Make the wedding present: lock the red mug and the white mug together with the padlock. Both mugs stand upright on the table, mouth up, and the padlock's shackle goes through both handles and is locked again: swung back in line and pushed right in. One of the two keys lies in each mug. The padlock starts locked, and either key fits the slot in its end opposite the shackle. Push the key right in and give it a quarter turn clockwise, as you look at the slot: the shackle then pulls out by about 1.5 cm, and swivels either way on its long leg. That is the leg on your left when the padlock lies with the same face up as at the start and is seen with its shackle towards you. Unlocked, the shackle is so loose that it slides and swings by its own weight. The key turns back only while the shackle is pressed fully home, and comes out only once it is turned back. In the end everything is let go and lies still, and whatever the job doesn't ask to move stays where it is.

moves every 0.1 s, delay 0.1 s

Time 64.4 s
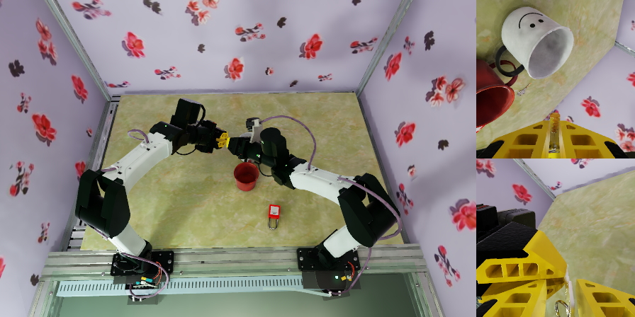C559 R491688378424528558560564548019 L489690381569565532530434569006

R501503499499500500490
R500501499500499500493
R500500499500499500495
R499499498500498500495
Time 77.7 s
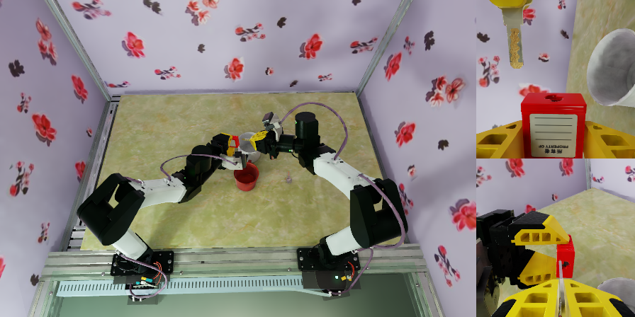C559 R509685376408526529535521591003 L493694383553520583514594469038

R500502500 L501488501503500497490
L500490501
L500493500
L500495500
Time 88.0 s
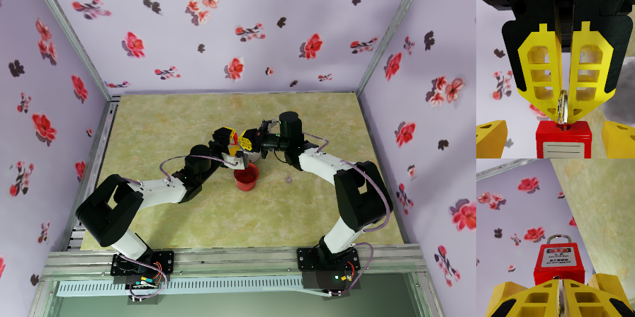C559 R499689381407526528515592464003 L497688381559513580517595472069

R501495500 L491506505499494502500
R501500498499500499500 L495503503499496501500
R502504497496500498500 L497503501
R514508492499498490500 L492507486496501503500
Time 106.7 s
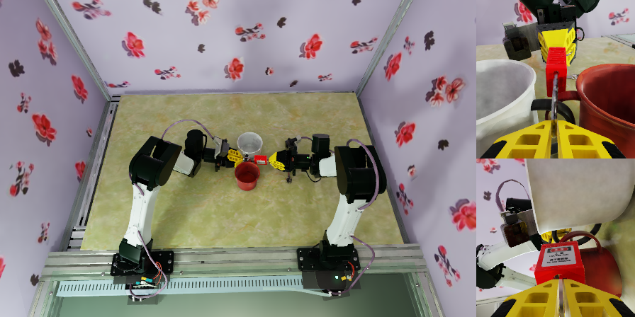C559 R527716375402513514512599491003 L503720379599506489489505401004

R501500503 L499501497
R501500503 L499501496
R501500502 L499501497
R501500502 L499501497
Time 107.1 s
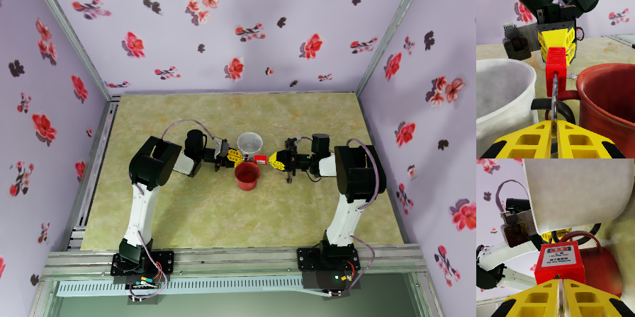C559 R527716375402513513512599489003 L503720379599506489489504401004

R502500502 L500501497
R501500502 L500501497
R501500502 L500501497
R501500502 L500501497
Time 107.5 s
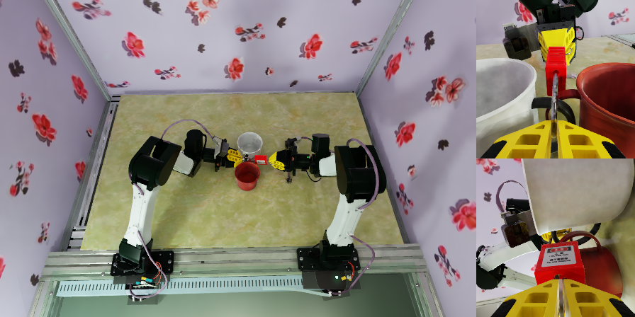C559 R527716375402513513512599489003 L503720379599506489489504401004

R501500502 L500501497
R501500502 L500501497
R501500502 L500501497
L500501497
R501500502502501499500 L500501497
R501500502503501499500 L500501497
R500500502503501499500 L500501497
R499500503504501499500 L500501497
R497500503504501499500 L500500497
R495499504505501499500 L500500497
R493500504504501499500 L500500498
R491501504504501499500 L500501498
R490501503503501499500 L500501498
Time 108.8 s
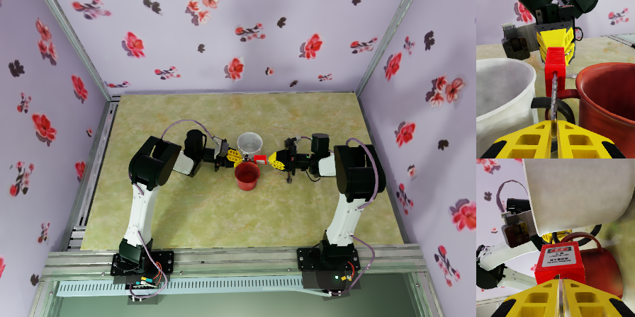C559 R527716376402513513512599490003 L503720379599506489489505401004

R489501503502501499500 L501500498
R490502502 L501500498
R490502502502502498500
R492501502502502498500
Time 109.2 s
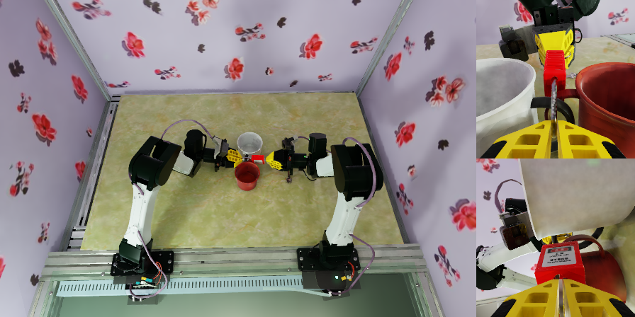C559 R524716376402513512512599489003 L503720379599506489489504401004

R494501501503502499500 L501500498
R495501501503502499500 L501500498
R495501501503502498500 L501500498
R496501501503502498500 L502500498
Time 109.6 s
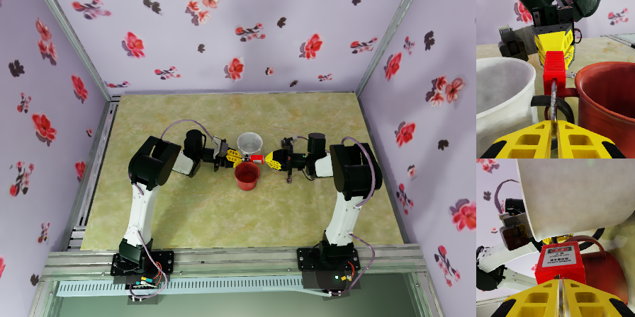C559 R524717376402513512511599488003 L502720379599506489489504401004

R496501501503502498500 L502500498
R496501501503502498500 L502500498
R497501501503502498500 L503500498
R498500502502502499500 L503500499
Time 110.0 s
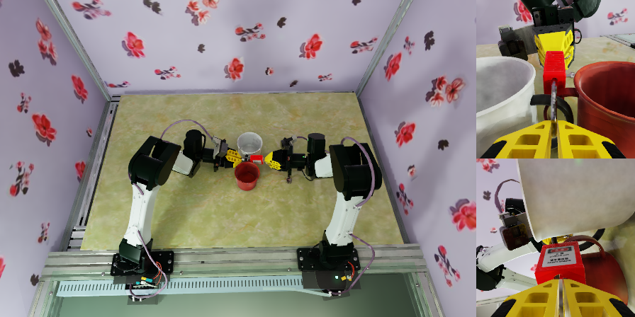C559 R523717376402513513511599490003 L502721379599506489489504401004

R499500502 L503500499
R499500502 L504500499
R499500502 L504500499
R498500502 L504500499
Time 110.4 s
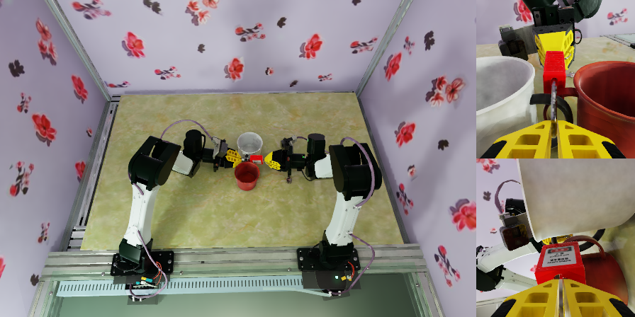C559 R523717376402513513511599490003 L502721379599506489489504401004

R498500502 L504500499
R498500502 L504500499
R499500502 L504500499
R499500502 L504500499
R499500502 L504500499
R498500502513499497500 L503500499
R498500502525497496500 L503499499
R497499501540495494500 L503500499
R498498500550493493500 L503500499
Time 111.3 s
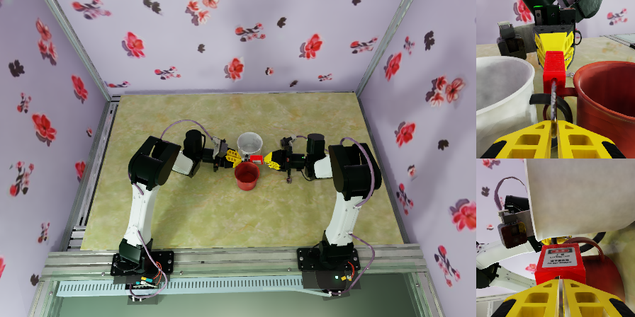C559 R523717376402513513513599500003 L502721379599506489489504401004

R498498499557491492500 L503500499
R498498498561490491500 L503500499
R497498497562489491500 L503499499
R497498496561489491500 L503499500
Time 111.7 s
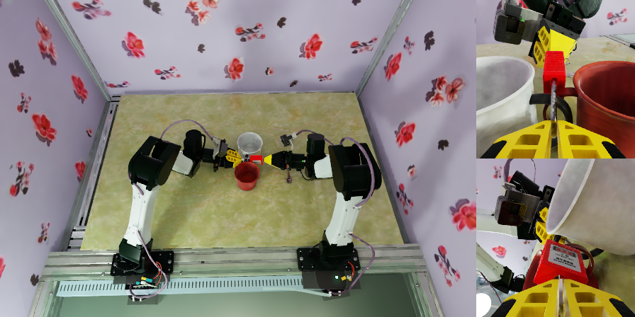C559 R523717376402513513517586548003 L502721379599506489489504401004

R497498495559489491500 L503499500
R498498495558489491500 L503499500
R498497496558489491500 L503499500
R498496496558489491500 L503499500
